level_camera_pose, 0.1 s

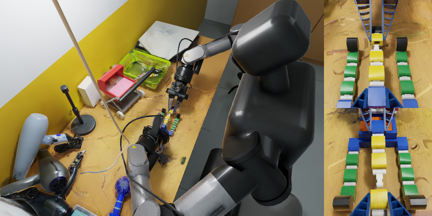R 51 823 591, -32 60 -73, -92 -1 39, 18. L 5 815 486, 36 44 82, 92 -1 -40, 18. Camera 866, 0 81 59, 100 0 0
R513706398468560427408499539018 L501704372536544582592499460018

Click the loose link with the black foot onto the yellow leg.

R513706398468559426408500540000 L501704372536544582592499460000
